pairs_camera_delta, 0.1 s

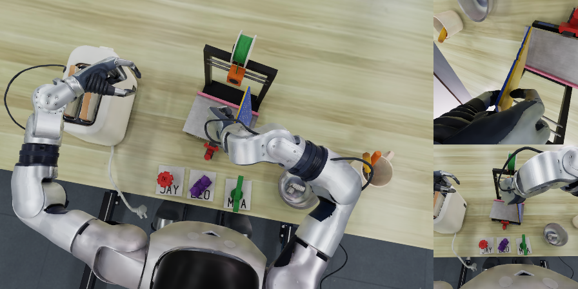R 45 -37 605, 56 -13 82, -82 -20 54, 10, tips -6 85 130, -3 108 130, -11 81 86, -26 81 86, -39 85 77. L -179 -130 602, 84 32 45, 27 -95 18, 31, tips 2 75 134, 1 120 134, 12 82 88, 27 82 88, 40 86 80. Camera 819, 2 -17 -98

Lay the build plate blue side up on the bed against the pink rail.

R: position x=-1 y=-2 z=+0 rotation rx=+0.9 ry=+0.0 rz=+0.2 grip=-10 thumb thumb_x=+0 thumb_y=+0 thumb_z=+0 index index_x=+0 index_y=+0 index_z=+0 | L: position x=+0 y=+0 z=+0 grip=+2 thumb thumb_x=+0 thumb_y=+1 thumb_z=+0 index index_x=+0 index_y=-1 index_z=+0
